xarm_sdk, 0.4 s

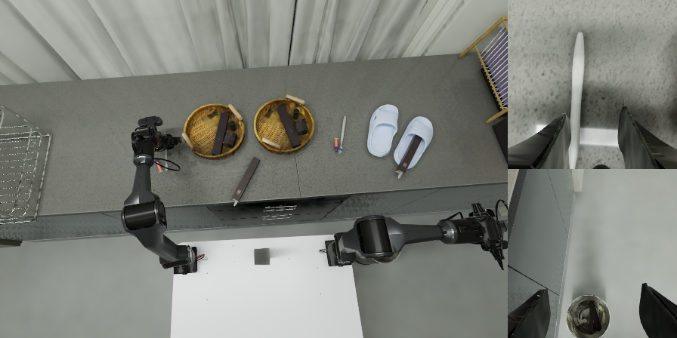R 22 -678 174, 7 -67 -74, -99 -10 0, 60. L 427 345 57, 39 4 -92, 10 -99 0, 31. Camera -43 -8 1017, 33 2 -94, -5 -100 -3
right.set_servo_cartesian([21.7, -678.0, 173.6, 180.0, -42.3, -84.2])
right.set_gripper_position(508)
left.set_servo_cartesian([426.6, 344.5, 56.9, -179.8, -23.4, 5.7])
left.set_gripper_position(262)

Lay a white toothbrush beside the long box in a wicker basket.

right.set_servo_cartesian([21.8, -678.0, 173.8, 179.9, -42.2, -84.2])
left.set_servo_cartesian([426.3, 354.5, 35.2, -180.0, -24.9, 5.2])
left.set_gripper_position(275)
